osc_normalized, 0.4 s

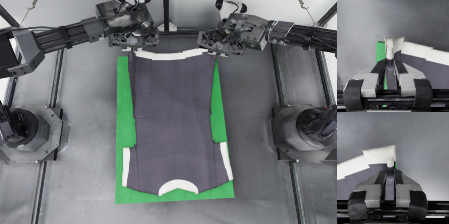R 272 -171 105, 22 0 -98, -18 -98 -4, 11. L 263 118 147, 17 29 -94, 15 -95 -27, 11. Camera -156 -7 799, 29 0 -96, 0 -100 0

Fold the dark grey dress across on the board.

[0.000, 0.000, 0.000, 0.000, 0.000, 0.000, 1.00, 0.004, -0.150, -0.029, 0.197, 0.032, -0.136, 1.00]
